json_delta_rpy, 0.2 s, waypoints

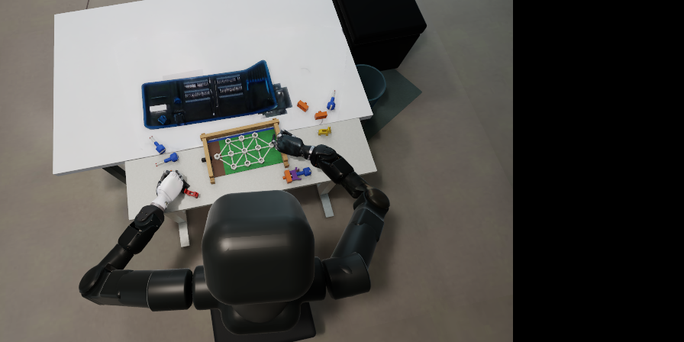R 532 -129 48, 75 16 -64, -16 99 6, 36, tips -33 85 168, -36 142 179, -33 94 115, -52 95 113, -70 99 108. L 393 319 33, 68 38 -63, 50 -87 2, 64, tips 3 79 166, 5 160 178, 14 99 112, 32 102 111, 50 107 111. Camera 25 -5 1151, 31 -2 -95, -8 -100 -1

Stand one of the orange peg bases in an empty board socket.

{"right": {"position": {"x": 0.2, "y": 0.9, "z": 0.5}, "rotation": {"roll": 0.2, "pitch": -0.2, "yaw": 0.0}, "grip": 0.48, "thumb": {"thumb_x": 0.1, "thumb_y": 1.0, "thumb_z": -0.2}, "index": {"index_x": 0.0, "index_y": -1.3, "index_z": -0.2}}, "left": {"position": {"x": 6.1, "y": 3.9, "z": -18.0}, "rotation": {"roll": 0.1, "pitch": 0.3, "yaw": 0.2}, "grip": 0.83, "thumb": {"thumb_x": 0.1, "thumb_y": 0.9, "thumb_z": -0.1}, "index": {"index_x": 0.0, "index_y": -0.3, "index_z": 0.0}}}
